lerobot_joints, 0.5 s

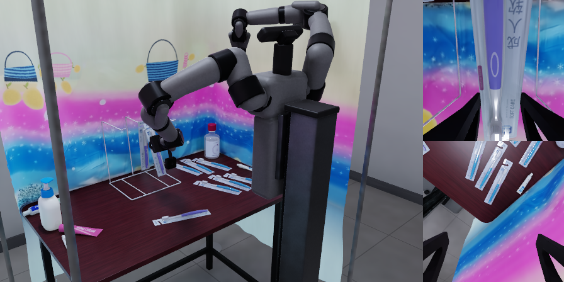R joints -116 48 -87 -97 83 81 -31, 361 -169 472, 4 0 -100, 67 -74 2, 89. L joints -53 61 -90 -110 -109 23 -41, 486 170 231, 91 -5 -41, 5 100 -2, 40. Camera -844 991 811, 72 -61 -34, -65 -76 0
{"right_j1.pos": -115.9, "right_j2.pos": 47.5, "right_j3.pos": -87.1, "right_j4.pos": -96.7, "right_j5.pos": 82.7, "right_j6.pos": 80.9, "right_j7.pos": -30.5, "right_grip.pos": 99, "left_j1.pos": -52.7, "left_j2.pos": 61.0, "left_j3.pos": -89.7, "left_j4.pos": -110.4, "left_j5.pos": -108.9, "left_j6.pos": 23.1, "left_j7.pos": -40.8, "left_grip.pos": 44}

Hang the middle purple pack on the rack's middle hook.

{"right_j1.pos": -115.9, "right_j2.pos": 47.5, "right_j3.pos": -87.1, "right_j4.pos": -96.7, "right_j5.pos": 82.7, "right_j6.pos": 80.9, "right_j7.pos": -30.5, "right_grip.pos": 99, "left_j1.pos": -47.9, "left_j2.pos": 55.6, "left_j3.pos": -87.1, "left_j4.pos": -101.9, "left_j5.pos": -115.9, "left_j6.pos": 30.2, "left_j7.pos": -41.1, "left_grip.pos": 39}
